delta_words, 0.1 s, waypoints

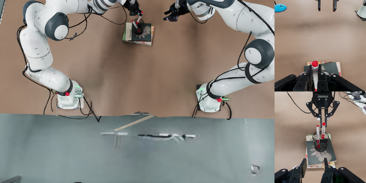R 193 987 748, -70 71 12, 17 1 98, 39. L 24 1034 805, 69 71 -11, -15 -1 -99, 14. Camera 1268, 0 97 23, 100 0 0

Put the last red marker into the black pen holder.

R right 1 tipaway 0 close 1 L right 2 down 21 away 1 tipaway 0 close 14
